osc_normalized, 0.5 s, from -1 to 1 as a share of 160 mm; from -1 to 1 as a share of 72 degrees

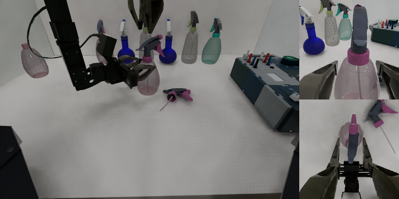R 341 10 221, -2 0 -100, -82 -58 1, 44. L 349 6 100, 56 -83 -5, -83 -56 1, 60. Camera -116 -8 310, 80 1 -60, 1 -100 -1

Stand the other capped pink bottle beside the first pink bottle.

[-0.022, -0.067, -0.006, 0.004, 0.045, 0.076, -0.33, 0.166, 0.249, 0.088, 0.000, -0.004, 0.072, 0.44]
